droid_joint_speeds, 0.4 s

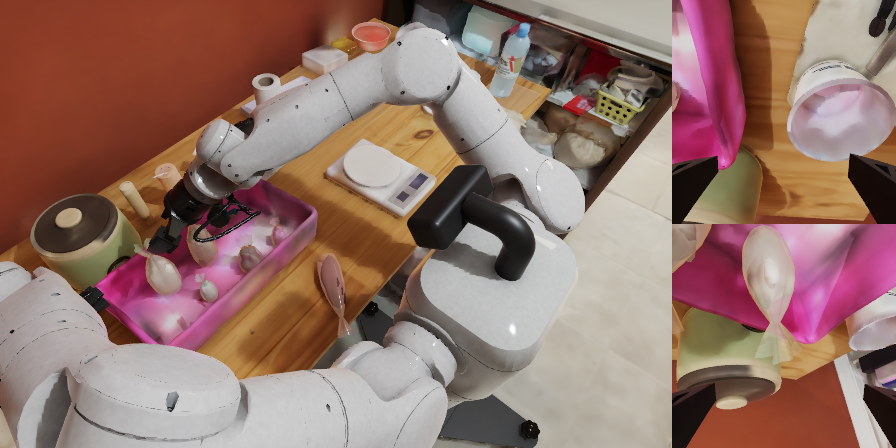R joints 36 -93 -38 -77 -24 -21 13, 523 210 241, 46 54 -70, -65 74 15, 89. L joints 108 54 -80 -94 35 -38 2, 480 427 206, 42 4 -91, -9 100 0, 89. Camera -28 321 868, 39 -45 -81, -76 -65 0

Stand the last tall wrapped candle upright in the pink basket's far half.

[0.03, -0.10, 0.25, -0.43, 0.89, 0.96, 0.85, 0.00, 0.00, 0.00, 0.00, 0.00, 0.00, 0.00, 0.00, 0.00]
